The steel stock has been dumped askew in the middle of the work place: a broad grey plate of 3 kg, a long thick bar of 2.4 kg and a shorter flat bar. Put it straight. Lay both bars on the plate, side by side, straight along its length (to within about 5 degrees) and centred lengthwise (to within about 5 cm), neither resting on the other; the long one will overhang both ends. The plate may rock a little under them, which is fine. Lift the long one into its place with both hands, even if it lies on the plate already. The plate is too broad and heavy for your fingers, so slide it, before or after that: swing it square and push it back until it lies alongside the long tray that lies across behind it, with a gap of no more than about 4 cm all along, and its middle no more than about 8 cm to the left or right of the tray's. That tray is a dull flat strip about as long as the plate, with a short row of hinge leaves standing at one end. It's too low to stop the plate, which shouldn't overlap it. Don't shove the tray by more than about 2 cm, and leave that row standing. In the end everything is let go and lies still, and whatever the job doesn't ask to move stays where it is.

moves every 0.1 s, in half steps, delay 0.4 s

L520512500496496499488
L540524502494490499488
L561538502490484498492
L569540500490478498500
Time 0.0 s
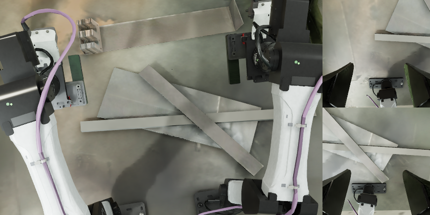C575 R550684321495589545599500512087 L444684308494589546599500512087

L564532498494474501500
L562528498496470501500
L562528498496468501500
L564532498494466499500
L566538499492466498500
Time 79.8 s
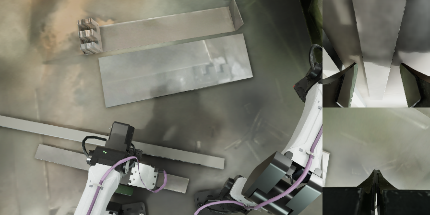C575 R596721317535591522555499416000 L464756274500600501478501402072

R498502498498500500505 L502506502
R498502498498500500505 L502506502
R498502498498500500505 L502506502
R500502498500502502505 L502506502
R498502498500500502505 L502506502
R498502498500500502505 L502506502
R498502498498500500505 L502506502
R498502498498500500505 L502506502498502500460
R498502498498500500505 L502506502498502500460
R500502498500502502505 L501504504500502500460
R498502498500500502505 L504504503500502500460
R498502498500500502505 L504504503500502500460
R498502498500500500505 L504504503500502500460
R498502498498500500505 L502504502
R498502498498500500505 L502504502
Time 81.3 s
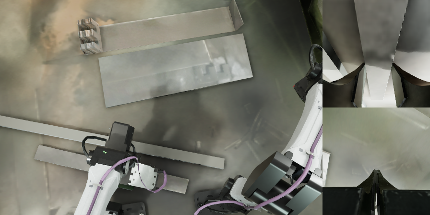C575 R596721317535591522555499416000 L464756273500600501479500402042

R498502498500500500505 L504504503
R498502498500500502505 L504504503
R498502498500500502505 L504504503
R498502500500500500505 L502504502
R500502498498500500505 L502504502
R500502498498500500505 L504504503
R500502498500500500505 L498488518505502503490
R498502500500500502505 L493474533513502507490
R498502500500500500505 L504436544513498505490
R500500500500500500505 L514398554513492505490
R500500500500500500505 L530390575514484503490
R500500500500500500505 L543400592514478503490
R500500500500500500505 L545426591512476502490
R500500500500500500505 L547446583507474504490
R500500500500500500505 L548454585509472504490
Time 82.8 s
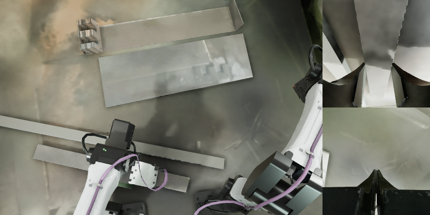C575 R596721317534591522555499416000 L464753274499600500479500402042

R500500500500500500505 L549458589512474502490
R500500500500500500505 L553458594514474501490
R500500500500500500505 L555458601516476501490
R500500500500500500505 L559458602516476499490
R500500500500500500505 L561456604516478499490
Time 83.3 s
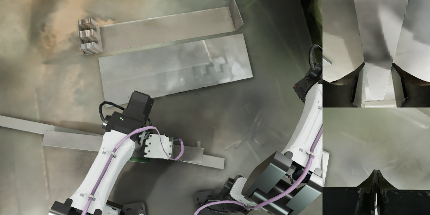C575 R596721317534591522555499416000 L474744289499600500491499400042

R500500500500500500505 L561456602516480499490
R500500500500500500505 L560456596516480499490
R500500500500500500505 L559454591514482501490
R500500500500500500505 L558452587512482500490
R500500500500500500505 L555452582510484502490
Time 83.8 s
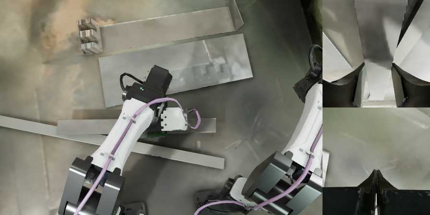C575 R596721317534591522555499416000 L484743304499600500503500400042

R500500500500500500505 L555450580510486502490
R500500500500500500505 L554448578508486502490
R500500500500500500505 L553446574508488502490
R500500500500500500505 L553452572508488502490
R500500500500500500505 L553456570508490502490
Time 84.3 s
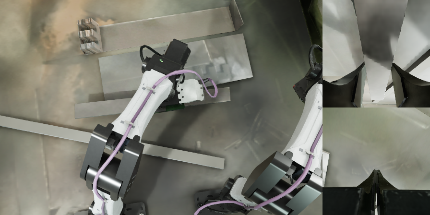C575 R596721317534591522555499416000 L494743319501600503512503401042

R500500500500500500505 L544458556507492504490
R500500500500500500505 L535476542505494503490
R500500500500500500505 L527488530505496503490
R500500500500500500505 L515498515505496503490
R500500500500500500505 L512500513507496504490
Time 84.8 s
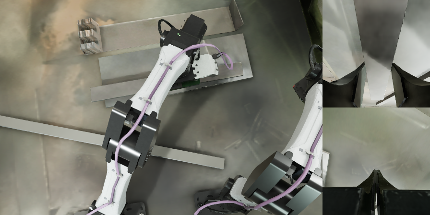C575 R596721317534591522555499416000 L506742337501600504518504402042

R500500500500500500505 L511500508506498501490
R500500500500500500505 L513506507504498501490
R500500500500500500505 L513500507
R500500500500500500505 L514504503502500500490
R500500500500500500505 L514500501
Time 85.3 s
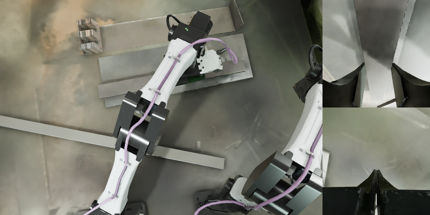C575 R596721317534591522555499416000 L509749340500600501520501402042

R500500500500500500505 L515498499502500498490
R500500500500500500505 L514492501
R500500500500500500505 L515498499500500498490
R500500500500500500505 L515504497
R500500500500500500505 L515510495498500500490
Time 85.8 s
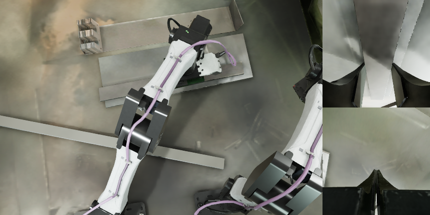C575 R596721317534591522555499416000 L509754340499600499520499402043

R500500500500500500505 L514514493
R500500500500500500505 L514520493496500499490
R500500500500500500505 L514522493
R500500500500500500505 L514520493
R500500500500500500505 L514520493
R500500500500500500505 L514520493
R500500500500500500505 L514520493
R500500500500500500505 L514520493
R500500500500500500505 L514520493
R500500500500500500505 L512520492
R500500500500500500505 L512518492
R500500500500500500505 L512518492
R500500500500500500505 L512518492
R500500500500500500505 L505504495498500500490
R500500500500500500505 L496488497500500500490
R500498500500500500505 L496490497500500500525
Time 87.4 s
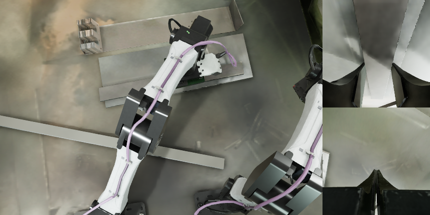C575 R596721317534591522555499416000 L509754340498600500520500402042

R500500500500500500505 L498490500500500500525
R500500500500500500505 L498490500500500500523
R500500500500500500505 L500500500500500500500
R500500500500500500505 L500500500
R500500500500500500505
R500500500500500500505
R500500500500500500540 L500498500
